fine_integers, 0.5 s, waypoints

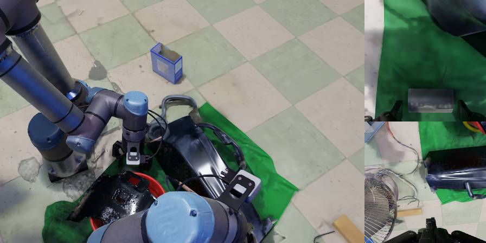R 371 -240 441, 51 2 -86, -2 100 1, 0. L 208 180 24, -26 -23 -94, 67 -74 0, 80. Camera 175 -364 1121, 22 51 -83, 92 -39 0
37052,-24025,44093,-259,26103,238,0,20823,18023,2357,27733,10684,-4993,8026

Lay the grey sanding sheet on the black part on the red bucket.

37055,-24022,44093,-259,26103,240,0,20742,17886,1870,27729,10695,-5002,8041
